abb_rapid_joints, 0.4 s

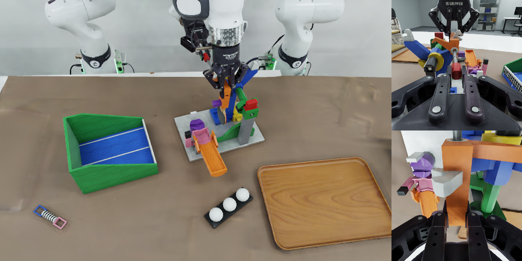R joints 30 6 23 -109 -14 126 -136, 403 78 205, 24 9 -97, -30 95 1, 23. L joints -5 -62 -88 -142 23 126 -110, 229 22 199, 95 26 -17, 26 -97 0, 18. Camera 1030 -45 896, -58 3 -82, 2 100 2
T_ROB_R: MoveAbsJ [29.7,6.3,22.9,-108.9,-13.8,126.3,-136.1], vmax, fine, tool0;
T_ROB_R: g_MoveTo 22.6;
T_ROB_L: MoveAbsJ [-5.4,-62.3,-88.2,-141.7,22.6,125.8,-109.7], vmax, fine, tool0;
T_ROB_L: g_MoveTo 18.5;

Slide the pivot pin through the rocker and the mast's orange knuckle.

T_ROB_R: g_MoveTo 0.0;
T_ROB_L: MoveAbsJ [-5.3,-62.3,-87.1,-143.7,24.0,128.7,-109.6], vmax, fine, tool0;
T_ROB_L: g_MoveTo 0.0;
